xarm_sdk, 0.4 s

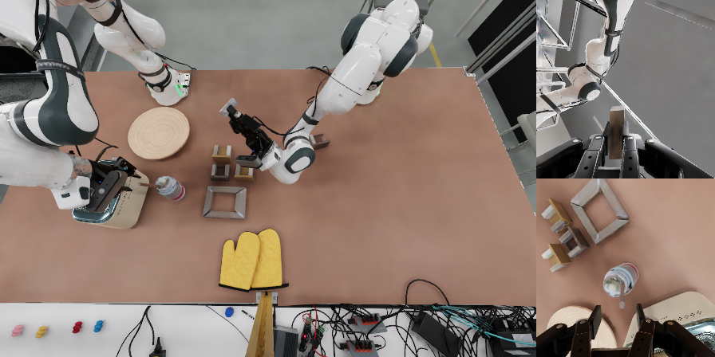R 594 -432 273, -19 13 -97, 81 -54 -23, 48. L 410 -94 406, -34 -58 74, 38 64 67, 17. Camera 828 28 931, -35 -1 -94, 0 100 -1
right.set_servo_cartesian([594.1, -432.2, 273.0, -166.7, 0.2, 56.2])
right.set_gripper_position(461)
left.set_servo_cartesian([410.0, -94.2, 406.4, 42.4, 0.0, -30.7])
left.set_gripper_position(163)

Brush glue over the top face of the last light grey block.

right.set_servo_cartesian([588.0, -430.6, 237.1, -165.7, 0.3, 54.4])
left.set_servo_cartesian([410.2, -94.0, 406.6, 42.3, 0.1, -30.6])
left.set_gripper_position(1)
